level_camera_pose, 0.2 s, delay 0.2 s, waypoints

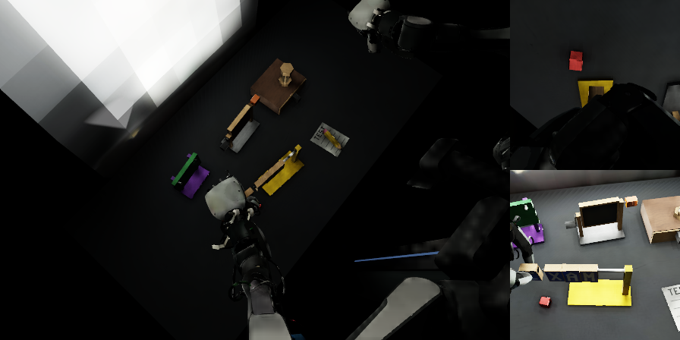R 319 820 631, -19 98 -8, -37 0 93, 30, tips -48 -100 66, -48 -44 71, -30 -74 2, -42 -74 -12, -52 -71 -29. L -26 900 198, 42 82 38, -66 -1 75, 14, tips 12 -89 76, 12 -48 77, 18 -73 14, 36 -72 6, 55 -70 -2. Camera 1011, 0 96 29, 100 0 0
R580705408481598492463500593030t500500500i500500500m500500500r500500500l500500500 L493725299542582538434499575014t500500500i500500500m500500500r500500500l500500500

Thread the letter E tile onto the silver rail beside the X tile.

R580705408481598492462500593035t500501500i500499500 L496725302543582538434500575000
